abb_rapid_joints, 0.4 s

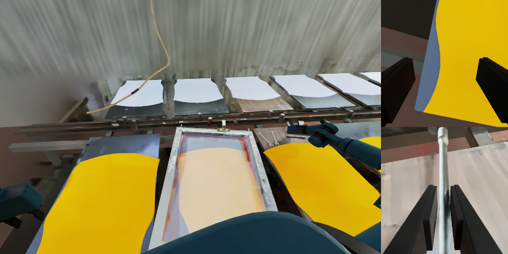R joints 122 -34 49 68 31 -39 -131, 546 -862 42, 64 -34 -69, -47 -88 0, 12. L joints -120 -86 108 -113 -19 140 -30, 452 414 106, 0 0 -100, 2 -100 0, 58. Torso joints 188. Base. Head -20 40. Camera 54 -19 698, 73 -26 -64, -34 -94 0
T_ROB_R: MoveAbsJ [121.7,-33.5,49.4,67.6,30.8,-38.9,-131.2], vmax, fine, tool0;
T_ROB_R: g_MoveTo 11.8;
T_ROB_L: MoveAbsJ [-120.5,-86.3,108.4,-113.2,-19.2,139.9,-30.2], vmax, fine, tool0;
T_ROB_L: g_MoveTo 57.9;
Set_torso [187.7];
Set_base [0.0,0.0,0.0];
Set_head [-19.9,39.8];

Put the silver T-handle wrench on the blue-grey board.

T_ROB_R: MoveAbsJ [122.8,-32.2,49.5,69.5,32.1,-40.8,-131.7], vmax, fine, tool0;
T_ROB_R: g_MoveTo 0.0;
T_ROB_L: g_MoveTo 58.2;
Set_head [-19.8,39.9];
